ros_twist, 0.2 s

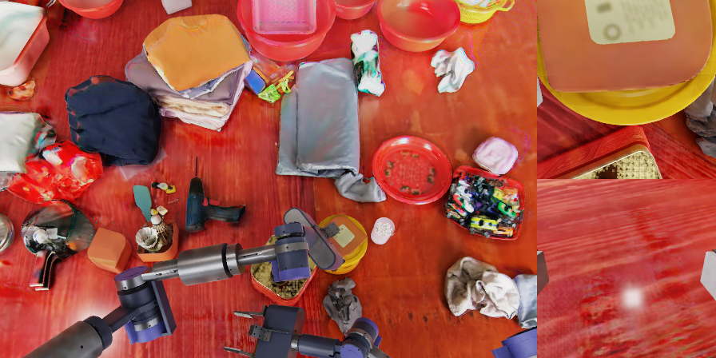R 203 65 57, 25 86 -44, 96 -28 -1, 82. L 398 -174 133, 23 -36 -90, -84 -54 0, 90. Camera -20 -24 1284, 47 0 -88, -3 -100 -1

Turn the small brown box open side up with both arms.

right_twist: {linear: {x: 0.000, y: 0.000, z: 0.000}, angular: {x: 0.00, y: 0.00, z: 0.00}}
right_gripper: {position: 0.083}
left_twist: {linear: {x: -0.031, y: 0.070, z: 0.044}, angular: {x: 0.00, y: 0.01, z: 0.00}}
left_gripper: {position: 0.090}
